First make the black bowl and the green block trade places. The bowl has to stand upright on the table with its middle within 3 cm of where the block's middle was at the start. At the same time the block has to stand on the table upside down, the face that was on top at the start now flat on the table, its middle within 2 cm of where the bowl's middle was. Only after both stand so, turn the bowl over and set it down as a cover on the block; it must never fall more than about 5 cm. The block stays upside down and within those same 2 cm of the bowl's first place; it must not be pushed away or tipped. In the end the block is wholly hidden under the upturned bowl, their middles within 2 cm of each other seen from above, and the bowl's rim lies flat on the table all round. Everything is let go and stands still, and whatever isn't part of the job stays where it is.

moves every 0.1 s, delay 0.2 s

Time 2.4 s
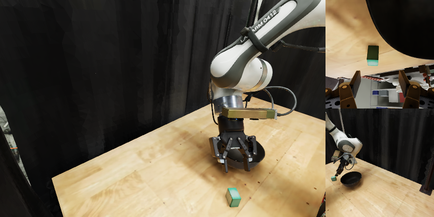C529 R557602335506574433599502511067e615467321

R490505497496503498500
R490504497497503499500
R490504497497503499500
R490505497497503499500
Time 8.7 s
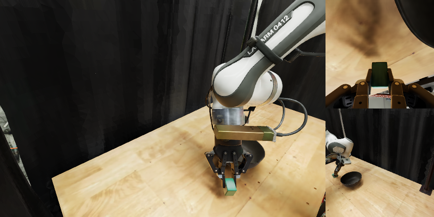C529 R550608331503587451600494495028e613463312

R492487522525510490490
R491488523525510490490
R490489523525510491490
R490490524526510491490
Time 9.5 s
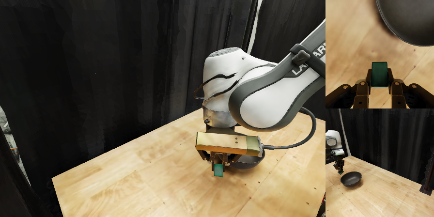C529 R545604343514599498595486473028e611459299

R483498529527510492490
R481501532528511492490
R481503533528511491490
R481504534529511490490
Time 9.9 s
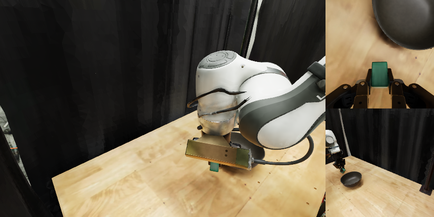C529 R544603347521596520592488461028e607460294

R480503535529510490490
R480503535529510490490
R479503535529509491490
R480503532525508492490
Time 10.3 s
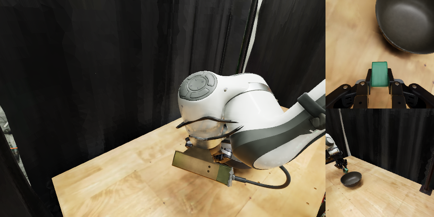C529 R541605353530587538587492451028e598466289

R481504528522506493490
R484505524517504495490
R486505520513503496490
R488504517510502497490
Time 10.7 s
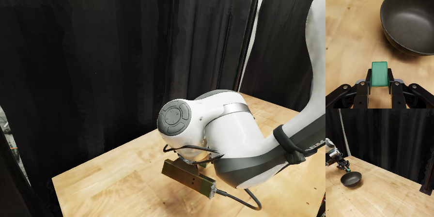C529 R539609358538577550582496444028e590475285

R489501515509501498490
R490500513508501498490
R490499511507500498490
R489500511507500499490
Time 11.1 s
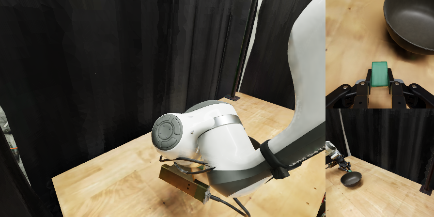C529 R538613360540575553582497442028e586480284

R489499510507500499490
R489499510507500499490
R489501510506500499490
R490500510506500499490
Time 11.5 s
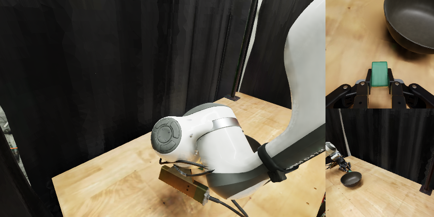C529 R538614360541574553581497442028e585481284

R490500510506500499490
R490500509506500499490
R490500509506500499490
R490500509506500499490
R491500508506500499490
R493500506504500499490
R495500504
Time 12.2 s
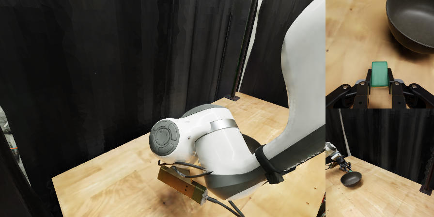C529 R537614361541573555581498442028e584482284

R497500502
hold
hold
hold
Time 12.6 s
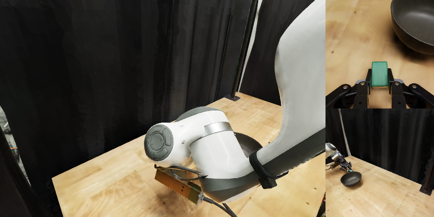C529 R535614363542570558581500442028e583484283

hold
R501500499500500500526
R501500499500500500526
R501500499500500500526
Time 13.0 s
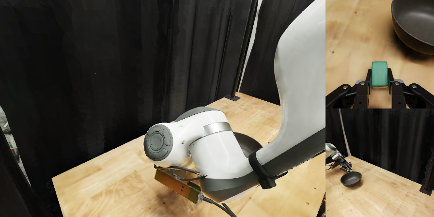C529 R535614363542570558581500442028e583485283

R500499499499500500518
R499497499499500501508
R498496499
R498496499
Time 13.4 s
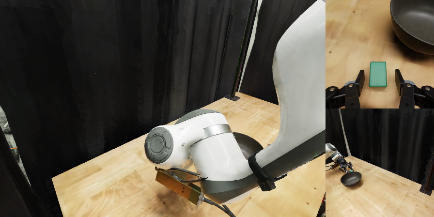C529 R536615363542570558581499442055e583485283

R499496499
R500496499
R501497499
R502497499
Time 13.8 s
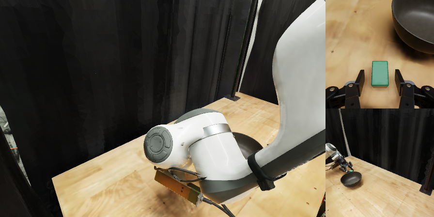C529 R535615363542570558581500442054e583485283

R502498499
R502495498
R502492496
R501482494
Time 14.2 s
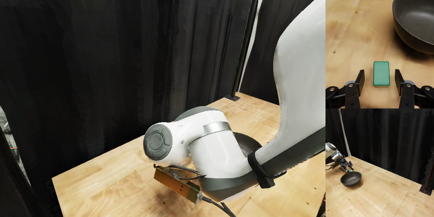C529 R535614363541571558581500442054e583484283

R501473492
R503464493497500499500
R507458493494500499500
R514460499489501501500
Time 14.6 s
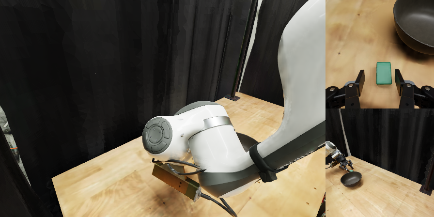C529 R533610363540572557581502441054e585482284

R520465504484503502500
R527474511478504504500
R530481515475505506500
R529488516473504507494
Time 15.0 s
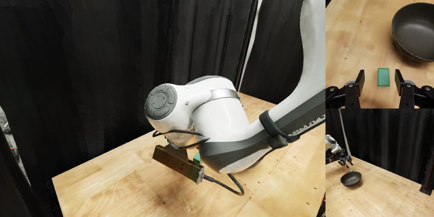C529 R534599364538577550580499441054e591473287

R527492515473504509494
R524497514473503509494
R522500513473503510500
R520504512474503509500
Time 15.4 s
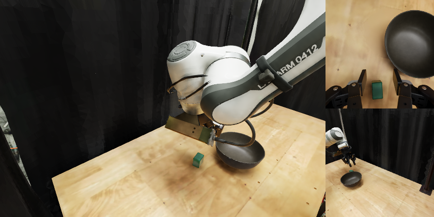C529 R543594372535590527577489437048e600467297

R518505512476503508500
R513505508481502505500
R508506505484501504500
R504507502487501502500
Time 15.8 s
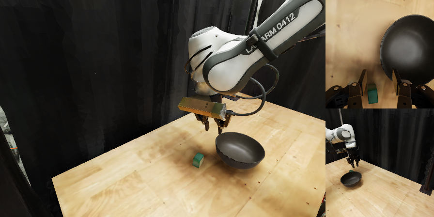C529 R551594378526597503576482437047e606465306

R502509501488500501500
R501510502490500501500
R500511503491500500500
R500512503492500500500
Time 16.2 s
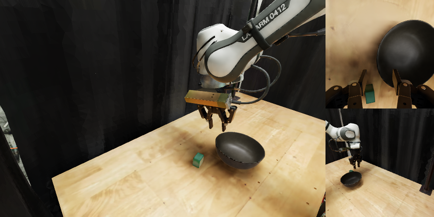C529 R554593381522597493576478438047e609465310

R500513503493500500500
R500513504493500500500
R500512502494500499500
R498511501495500499500
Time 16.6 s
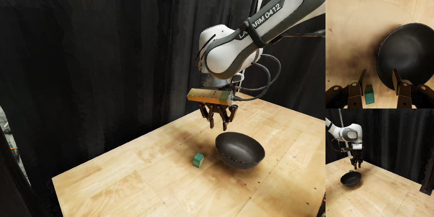C529 R556594382520597488576477439047e609466313

R496510499496500499500
R495509497496500499500
R495508497496500499500
R496508498496500499500
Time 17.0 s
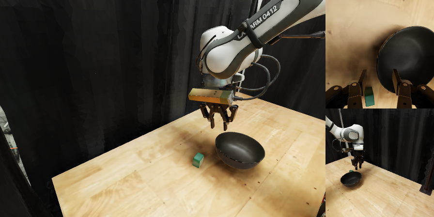C529 R557595383520597487576477439047e609467314

R497508499497500499500
R498506500
R499504501
hold
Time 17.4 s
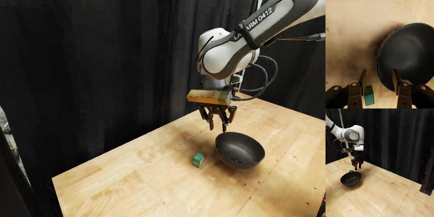C529 R556597382520597484576474440047e608468315

hold
R501497500
R501497499
R501498499
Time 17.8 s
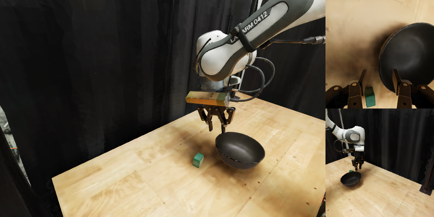C529 R555598383521596483576474440047e607470315

R502498498
R502498499
R502498498
R502498498
R502498498
R502501498
R503504498
R504511497
R505518497
R504517498
R503520500
R501522501
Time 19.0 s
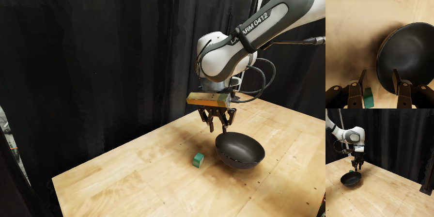C529 R556599382521596482575472440047e607470316

R500522502
R500522502
R499520503
R498518503
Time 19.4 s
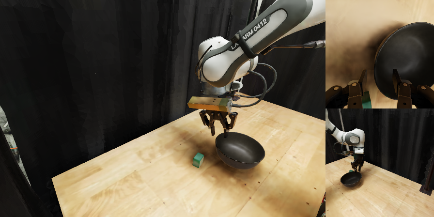C529 R558602381522596482575472440047e606471316

R498517503
R498517503
R498516502
R498515502
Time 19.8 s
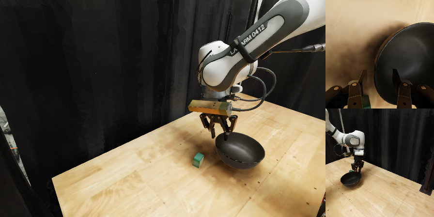C529 R558605381522596482575472440047e605472316

R497513503
R497511503
R496510503501499501460
R496510503501499501460
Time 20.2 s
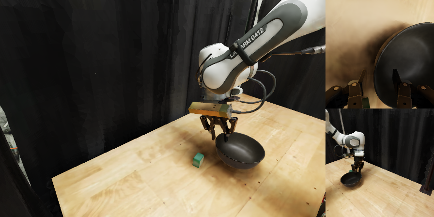C529 R559607380522596482575472440047e605472317

R496510503501500501460
R496509503501500501466
R497506502501500501477
R498503502501500501487
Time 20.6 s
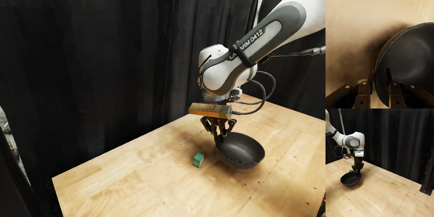C529 R559608381521596483575473440019e605473317

R499500501500500500495
hold
hold
hold
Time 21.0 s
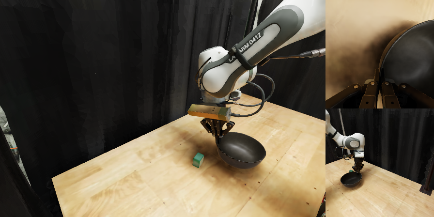C529 R558609381521596483576473440005e604473317

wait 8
R500496500
R500492499
R499482495
R498472490
R493462477
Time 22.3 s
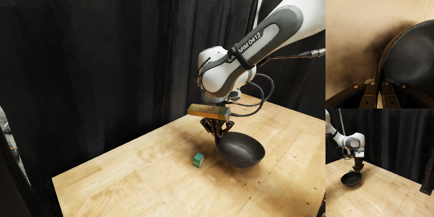C529 R557609382520597484576474440005e604473317

R490453463499501499496
R488455451
R488461444500503498496
R492469440500503498496
